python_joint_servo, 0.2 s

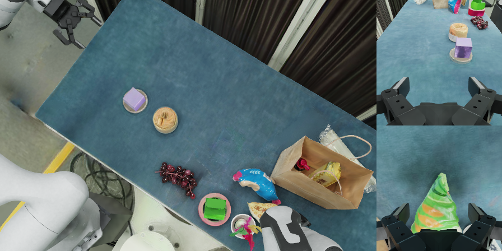R joints -62 8 54 -164 38 167 11, 340 -282 38, 5 24 -97, -98 19 -1, 85. L joints -95 -60 129 -85 -2 92 80, 482 552 133, 4 -84 -54, -100 -6 1, 85. Camera 202 -32 1377, 18 13 -98, 59 -81 0
right.servo_j([-1.076, 0.146, 0.937, -2.857, 0.657, 2.919, 0.190])
right.gripper.move(0.085)
left.servo_j([-1.665, -1.046, 2.256, -1.483, -0.042, 1.607, 1.390])
left.gripper.move(0.085)

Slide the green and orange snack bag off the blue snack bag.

right.servo_j([-1.047, 0.160, 0.909, -2.852, 0.604, 2.929, 0.241])
right.gripper.move(0.048)
